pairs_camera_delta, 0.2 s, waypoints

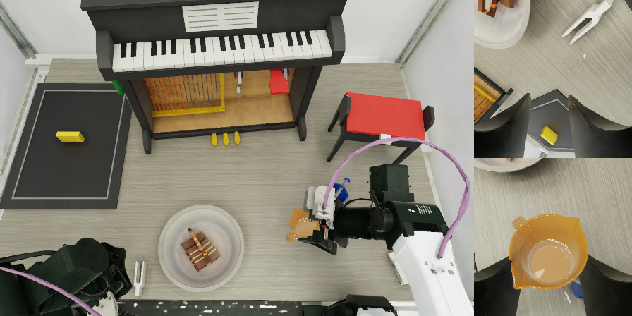R 145 146 701, -81 9 58, 19 -89 41, 56. L -241 203 658, 36 18 92, -69 71 13, 42. Camera 826, 2 -43 -90

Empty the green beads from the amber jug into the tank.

R: position x=-50 y=+9 z=-5 rotation rx=+2.8 ry=-15.6 rz=-1.7 grip=-41 | L: position x=-5 y=+22 z=+11 rotation rx=+2.0 ry=-6.9 rz=+11.1 grip=-1
